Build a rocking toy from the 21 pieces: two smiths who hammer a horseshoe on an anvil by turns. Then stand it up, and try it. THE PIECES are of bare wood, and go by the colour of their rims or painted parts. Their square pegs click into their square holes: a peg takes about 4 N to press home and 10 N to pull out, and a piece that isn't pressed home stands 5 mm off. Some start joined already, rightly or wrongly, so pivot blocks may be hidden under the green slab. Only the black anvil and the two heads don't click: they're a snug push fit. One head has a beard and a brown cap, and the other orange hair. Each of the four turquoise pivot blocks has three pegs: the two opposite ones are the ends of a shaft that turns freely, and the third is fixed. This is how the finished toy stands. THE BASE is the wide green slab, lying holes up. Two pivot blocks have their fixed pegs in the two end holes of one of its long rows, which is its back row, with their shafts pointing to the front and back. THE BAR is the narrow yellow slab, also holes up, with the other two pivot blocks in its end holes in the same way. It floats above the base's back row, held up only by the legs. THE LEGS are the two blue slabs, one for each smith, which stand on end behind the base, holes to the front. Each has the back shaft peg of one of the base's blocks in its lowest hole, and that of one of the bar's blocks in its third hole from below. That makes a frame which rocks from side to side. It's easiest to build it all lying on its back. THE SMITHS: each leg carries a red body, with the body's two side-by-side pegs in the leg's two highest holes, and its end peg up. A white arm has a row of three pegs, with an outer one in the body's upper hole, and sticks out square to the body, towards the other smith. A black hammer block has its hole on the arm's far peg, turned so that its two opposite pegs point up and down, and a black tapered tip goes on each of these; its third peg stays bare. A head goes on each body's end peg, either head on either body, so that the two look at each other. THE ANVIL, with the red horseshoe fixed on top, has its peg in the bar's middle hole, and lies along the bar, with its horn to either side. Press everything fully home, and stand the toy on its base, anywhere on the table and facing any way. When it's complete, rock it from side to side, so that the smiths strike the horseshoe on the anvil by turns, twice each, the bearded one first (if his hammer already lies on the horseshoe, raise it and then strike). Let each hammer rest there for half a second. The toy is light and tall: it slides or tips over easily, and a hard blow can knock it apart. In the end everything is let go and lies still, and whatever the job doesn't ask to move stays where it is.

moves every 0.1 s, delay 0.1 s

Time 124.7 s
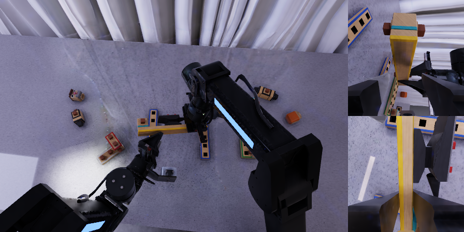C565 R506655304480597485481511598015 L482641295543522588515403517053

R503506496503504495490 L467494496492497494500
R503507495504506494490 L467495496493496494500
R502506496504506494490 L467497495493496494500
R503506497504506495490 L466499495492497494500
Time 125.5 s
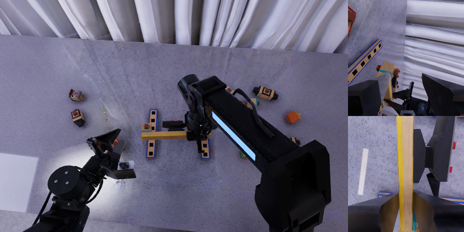C565 R509660300493600494493505600015 L452636295535529589497405532053

R503509498504506495490 L468502494492497493500
R503512499503505496490 L468503495493497493500
R502513499503504496490 L471504495493498493500
R500508500502503497490 L483503496495500495500
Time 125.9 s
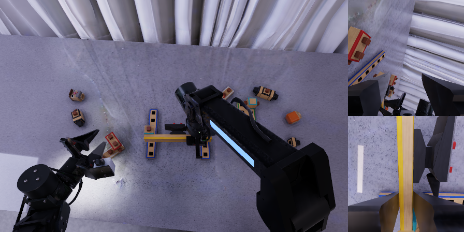C565 R510664298498600498499502600015 L438636294531534589486409539053

R499505501 L487503497496500497500
R500505501 L486504498497500497500
R501505500 L486504498497499497500
R501505500 L490504498497500497500
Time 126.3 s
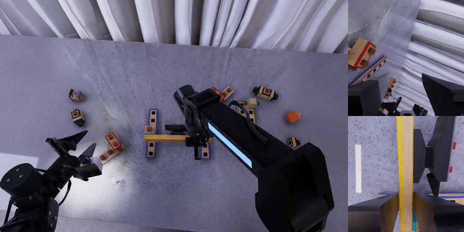C565 R510665299498600500500500600015 L432637293530536588482411542053

R501505500 L492503498498500498500
R501505500 L494502498
R501506500 L495502499498501498500
R501506500 L495502499
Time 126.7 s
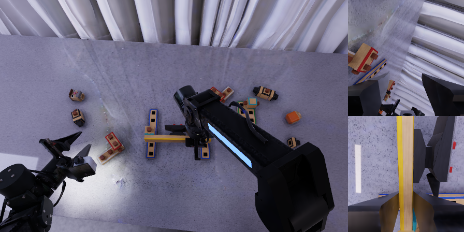C565 R510665299498600500500500600015 L428638293529537588480412543053

R501505500 L495502499498501498500
R501505500 L496502498
R501504500 L499502499
R501504499 L501501499
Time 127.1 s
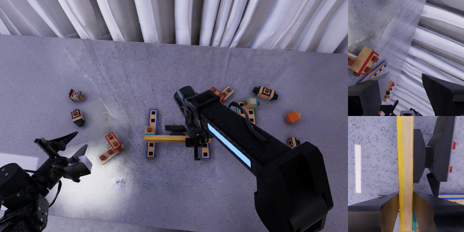C565 R510666299498600500500500600015 L426638293529538588478413545053

R501504499
R501503500 L502500499
R500502500 L502500499
L502500499
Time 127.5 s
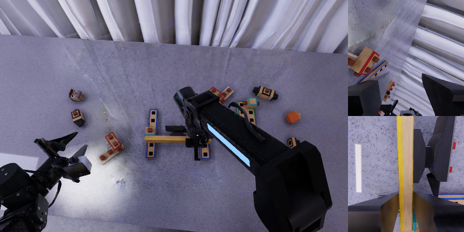C565 R510667299499600499501501600015 L426638293530538588478413545053

hold
hold
hold
hold
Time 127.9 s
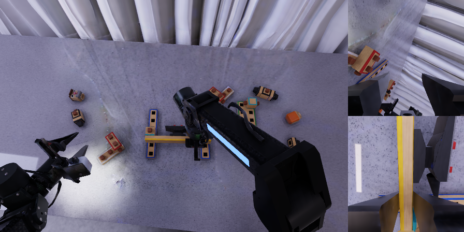C565 R510667299499600500501500600015 L426638293531538587478414545053

R501503500
R501506500
R501507500
R501505500
R501503500
R501502500
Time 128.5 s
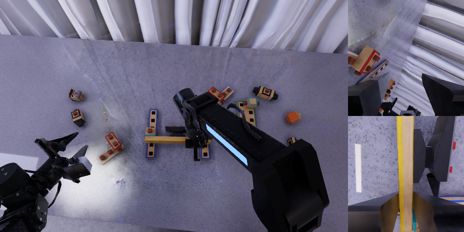C565 R510668299499600500501500600015 L426638293531538587478414545053

R501502500
R501502500
R501502500
R501502500
R501502500
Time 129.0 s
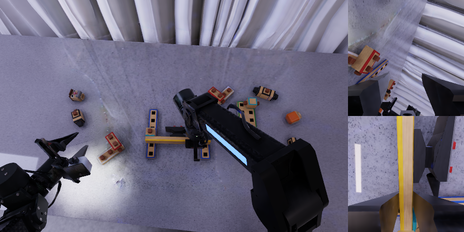C565 R510669299499600500501500600015 L426638293531538587478414545053

R501502500
hold
R500502500
R501502499
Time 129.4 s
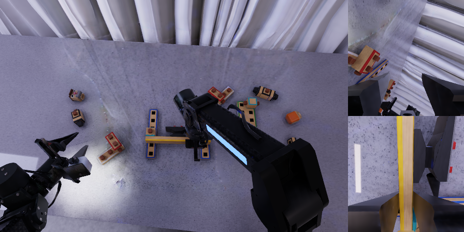C565 R510669299499600500501500600015 L426638293531538587478414545053

R501503499
R501504499
R501504499
R500504499
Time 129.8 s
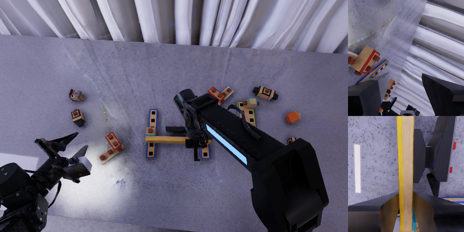C565 R510669299499600500501500600015 L426638293531538587478414545053

R500504498
R501503498
R501502498
R501502498
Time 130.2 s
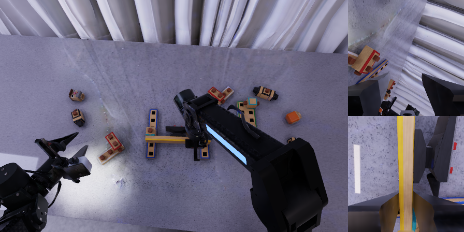C565 R510670299499600500501500600015 L426638293531538587478414545053

R501502498
R501501498
R501501499
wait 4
R501500499500499501490
R500499500
R500499500
R500499499
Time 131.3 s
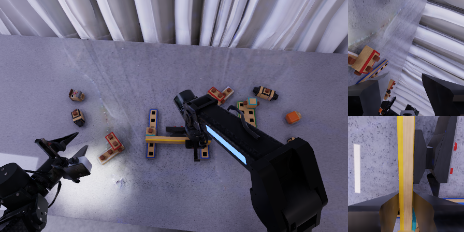C565 R510670299499600500500500600015 L426638293531538587478414545053

R500500500
hold
hold
R500500500500500500490
hold
hold
hold
R500500500500500499490
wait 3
R500501500500500498490
R500501500500500497490
R500502500500500496490
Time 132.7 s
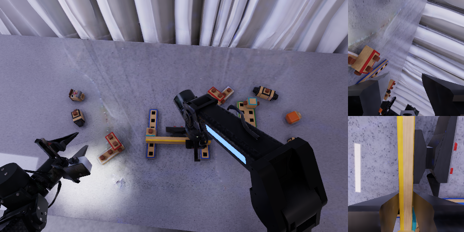C565 R510670299500600500500500600015 L426638293531538587478414545053

R500502500500500497490
hold
hold
hold
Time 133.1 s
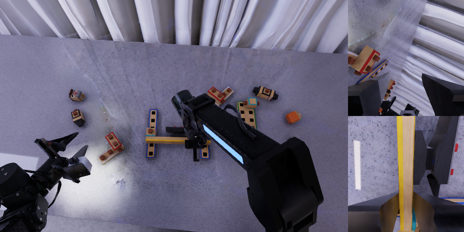C565 R510670299503600500500500600015 L426638293531538587478414545053

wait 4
R500500500500500501490
R500499500500500503490
hold
hold
R500498500500500501490
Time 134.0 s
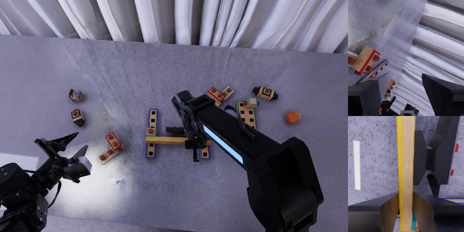C565 R510671299502600500500500600015 L426638293531538587478414545053

hold
hold
R499499500500500500490
hold
hold
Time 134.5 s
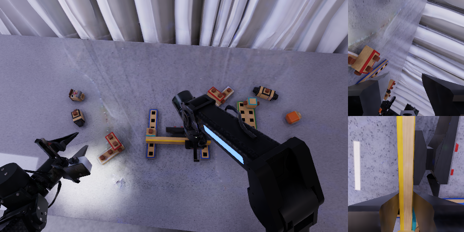C565 R511671299502600500500500600015 L426638293531538587478414545053

hold
R500499500500500498490
hold
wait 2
R500501500
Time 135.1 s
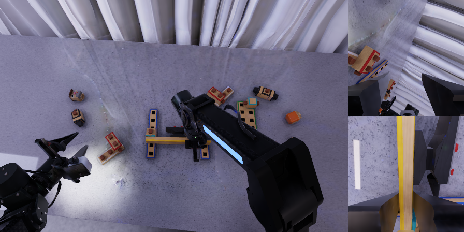C565 R511670299503600500500500600015 L426638293531538587478414545053

R500502500500500497490
R500502500500500496490
R500502500500500497490
hold
hold
